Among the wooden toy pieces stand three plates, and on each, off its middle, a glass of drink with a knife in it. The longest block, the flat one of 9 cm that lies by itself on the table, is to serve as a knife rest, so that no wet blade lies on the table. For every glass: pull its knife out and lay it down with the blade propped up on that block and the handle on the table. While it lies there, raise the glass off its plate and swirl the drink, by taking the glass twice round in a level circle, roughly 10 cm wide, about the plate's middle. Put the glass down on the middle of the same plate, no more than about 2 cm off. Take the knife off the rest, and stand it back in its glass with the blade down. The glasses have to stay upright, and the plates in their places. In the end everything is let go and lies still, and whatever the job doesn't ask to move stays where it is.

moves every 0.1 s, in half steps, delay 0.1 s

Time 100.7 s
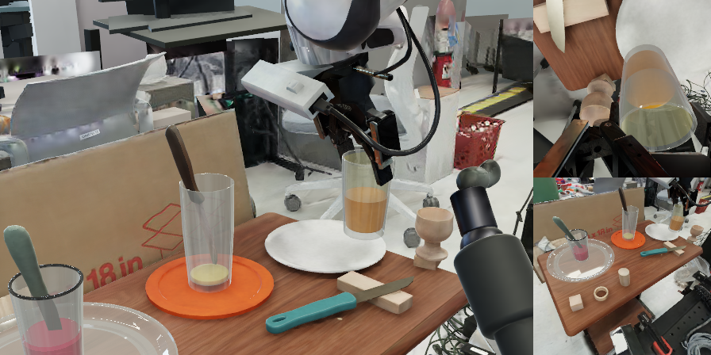C521 R532583471529594518448500586065e567461373

R480502571
R467502566
R445500551
R436502537
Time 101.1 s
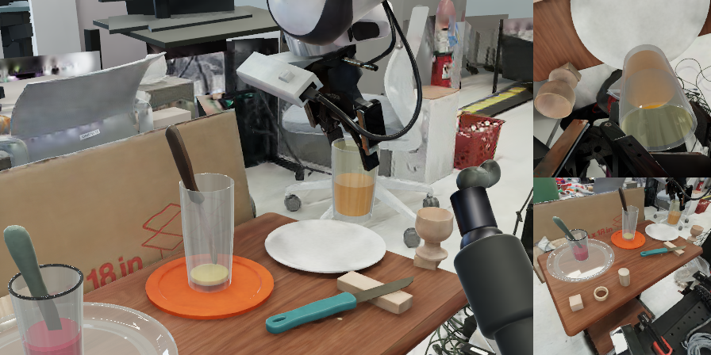C521 R526583484529594518448499586065e564469379

R429500515
R428500500
R435500477
R443502463
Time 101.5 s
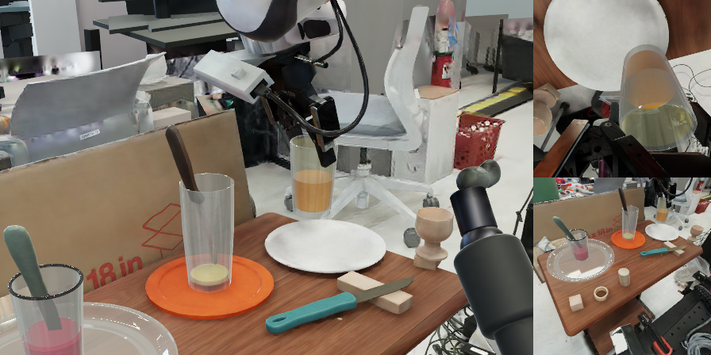C521 R511583484529594518448500585065e558474381

R461502444
R478500436
R504498429
R517498432
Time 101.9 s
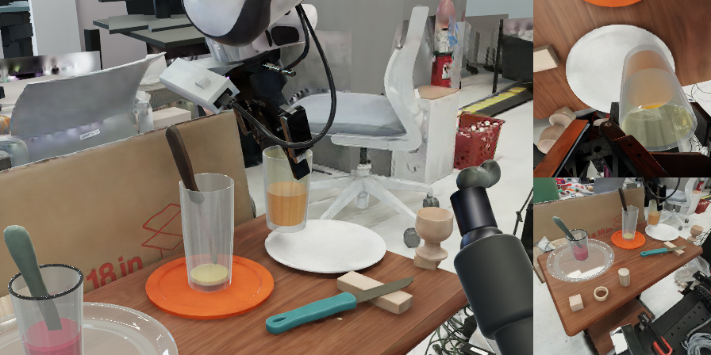C521 R505583471529594517448501586065e557470377

R540502441
R550502450
R564500471
R571500487
